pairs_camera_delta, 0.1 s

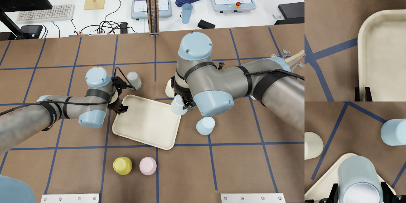R 117 -1 675, 5 41 91, 48 79 -39, 61. L -169 50 833, 5 42 91, 95 25 -17, 9. Camera 795, -5 -41 -91

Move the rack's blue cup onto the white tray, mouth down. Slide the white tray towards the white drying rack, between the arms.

R: position x=-5 y=+8 z=+11 rotation rx=+0.0 ry=+0.3 rz=+0.6 grip=-40 | L: position x=+18 y=-1 z=-1 rotation rx=+0.0 ry=+0.1 rz=+0.0 grip=-9
